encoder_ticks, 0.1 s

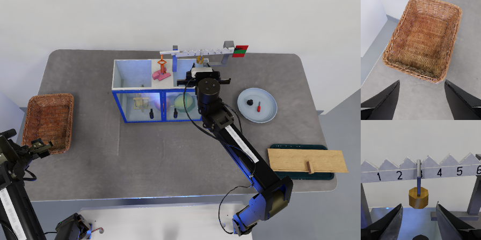R joints 27 95 88 0 26 3, 506 -135 363, 99 1 -17, 1 -100 1, 40. L joints 32 60 68 -56 5 4, 254 435 251, 57 26 -78, 42 -91 0, 53. Camera 7 -18 1002, 42 -6 -91, -3 -100 5
2353,3134,3051,2045,2348,2077,40,2406,2733,2817,1411,2101,2096,53

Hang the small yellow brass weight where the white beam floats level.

2347,3155,3078,2044,2336,2070,41,2406,2733,2817,1411,2101,2096,53
